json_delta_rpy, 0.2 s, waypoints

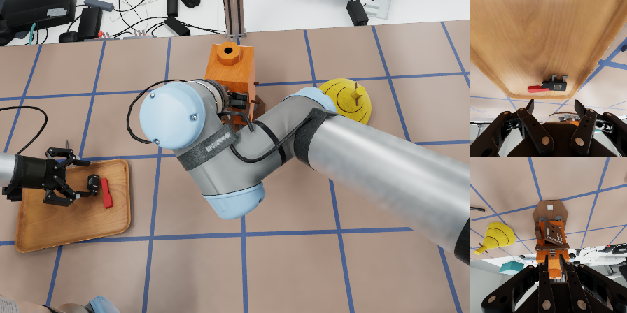R 562 32 265, 64 -12 -76, 20 98 1, 27. L 463 403 61, 13 -65 -75, 98 19 0, 88. Camera 166 -19 798, 42 4 -91, -3 -100 -5

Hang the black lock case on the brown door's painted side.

{"right": {"position": {"x": -0.1, "y": -0.1, "z": 0.1}}, "left": {"position": {"x": -2.2, "y": 15.7, "z": -2.2}, "rotation": {"roll": -1.6, "pitch": -0.2, "yaw": -1.6}}}
